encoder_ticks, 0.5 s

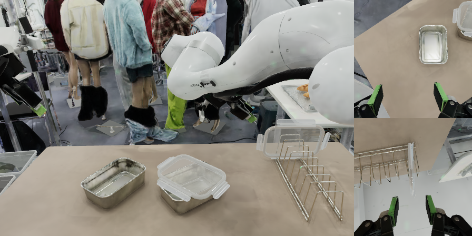R joints 16 35 23 -70 -54 78 -46, 645 -244 200, 9 -71 -69, 99 -3 15, 44. L joints -18 -38 12 -138 1 131 27, 472 346 318, 46 -17 -87, -55 -82 -13, 81. Camera -153 -49 560, 91 5 -41, 3 -100 -5
2236,2451,2307,1248,1436,2936,1530,44,1838,1618,2180,473,2062,3538,2360,81

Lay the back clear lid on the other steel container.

2192,2421,2299,1158,1446,3010,1547,44,1838,1618,2180,473,2062,3538,2360,81
